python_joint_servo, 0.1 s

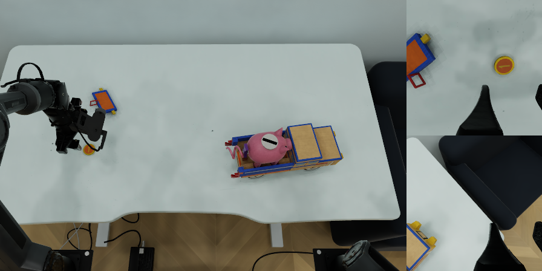R joints -47 58 -35 6 34 -12, 191 -486 274, 43 -40 -81, -64 -76 3, 43. L joints 2 115 -60 6 36 92, 333 329 82, 1 2 -100, -99 10 -1, 57. Camera -3 6 854, 40 -1 -92, 0 -100 1
right.servo_j([-0.817, 1.006, -0.605, 0.113, 0.592, -0.204])
right.gripper.move(0.043)
left.servo_j([0.043, 2.011, -1.040, 0.099, 0.634, 1.605])
left.gripper.move(0.057)

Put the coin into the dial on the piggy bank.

left.servo_j([0.056, 2.043, -1.021, 0.105, 0.598, 1.609])
left.gripper.move(0.056)
